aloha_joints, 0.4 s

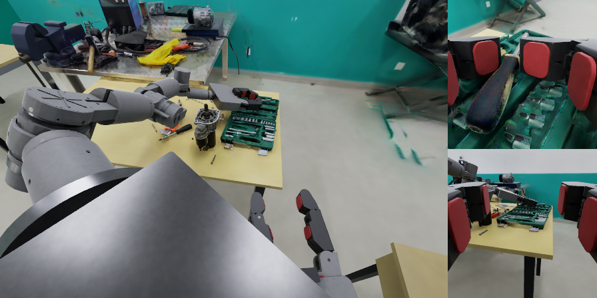R joints 102 -72 -10 110 -84 -51 -89, 383 112 205, 66 75 4, 75 -66 0, 106. L joints -138 -62 88 -19 -97 49 97, 893 547 46, 86 -39 -34, -42 -91 -4, 2. Torso joints 447. Base. Head 46 48. Camera 118 44 662, 47 48 -75, 71 -70 0
[-2.411, -1.089, 1.537, -0.329, -1.694, 0.858, 1.701, 0.02, 1.780, -1.256, -0.178, 1.924, -1.463, -0.891, -1.552, 1.00, 0.447, 0.000, 0.000, 0.000, 0.799, 0.843]

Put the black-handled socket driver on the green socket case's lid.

[-2.420, -1.084, 1.548, -0.330, -1.700, 0.864, 1.697, 0.00, 1.775, -1.261, -0.176, 1.955, -1.435, -0.890, -1.599, 0.99, 0.438, 0.000, 0.000, 0.000, 0.798, 0.843]
